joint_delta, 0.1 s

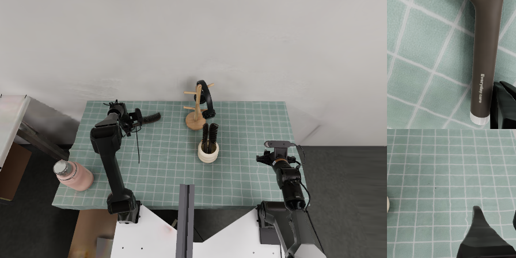R joints 0 42 -27 -1 35 1, 222 -298 244, 68 -5 -73, -1 -100 6, 33. L joints 10 129 -86 2 47 79, 424 383 15, 4 2 -100, -94 -34 -5, 0. Camera -131 20 1099, 47 1 -88, 3 -100 1

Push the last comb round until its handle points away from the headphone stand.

R500500500500500500501 L517557356493608655500
